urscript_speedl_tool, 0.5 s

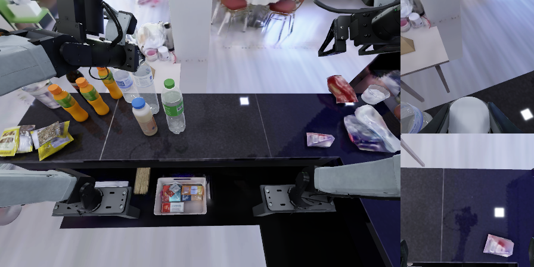R 343 232 370, -2 87 49, 100 -1 5, 98. L -185 318 457, 27 58 77, 95 0 -33, 29. Camera 554, 2 86 51, 100 -2 0

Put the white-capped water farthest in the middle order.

speedl(in_tool([0.000, 0.000, 0.000, 0.00, 0.00, 0.00]), a=5) # right
rq_move(0) # right
speedl(in_tool([0.007, 0.000, -0.003, 0.00, 0.02, 0.00]), a=5) # left
rq_move(255) # left
